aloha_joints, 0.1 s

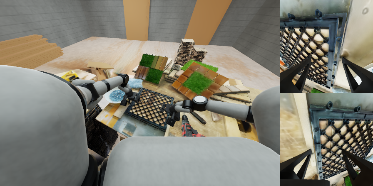R joints -27 70 -58 -123 -52 -17 -45, 375 -133 39, 13 29 -95, 39 86 32, 89. L joints -47 22 -53 -63 -118 -71 12, 491 110 36, -13 -28 -95, 41 86 -31, 89. Torso joints 640. Base. Camera 68 62 597, 69 0 -72, 0 -100 0
[-0.820, 0.380, -0.926, -1.093, -2.060, -1.246, 0.208, 0.99, -0.467, 1.225, -1.004, -2.152, -0.911, -0.299, -0.789, 0.99, 0.640, 0.000, 0.000, 0.000]

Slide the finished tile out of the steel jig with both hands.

[-0.820, 0.391, -0.926, -1.125, -2.003, -1.246, 0.158, 0.99, -0.467, 1.229, -1.005, -2.159, -0.910, -0.297, -0.788, 1.00, 0.640, 0.000, 0.000, 0.001]
